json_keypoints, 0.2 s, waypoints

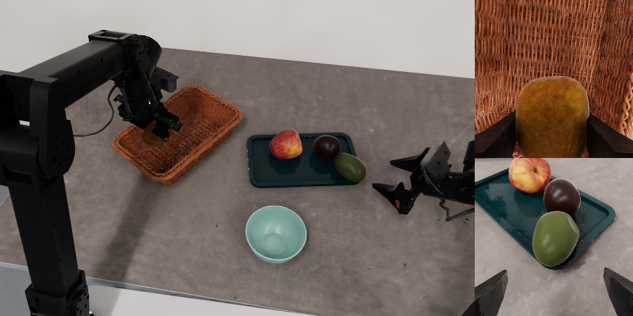R 384 -263 70, 48 72 -50, 83 -56 -1, 81. L 406 257 105, 14 -7 -99, -44 -90 0, 48. Camera -135 -2 722, 62 8 -78, 13 -99 0
{"right": {"points": [326.2, -348.5, 130.5, 342.3, -234.1, 70.6, 425.8, -291.0, 69.5]}, "left": {"points": [389.3, 265.6, 223.4, 390.9, 226.1, 105.1, 420.9, 287.6, 104.7]}}

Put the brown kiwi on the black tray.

{"right": {"points": [325.8, -348.7, 128.5, 341.8, -233.6, 69.7, 425.7, -290.4, 68.6]}, "left": {"points": [388.4, 220.9, 239.4, 399.9, 200.3, 121.0, 411.2, 223.6, 120.9]}}
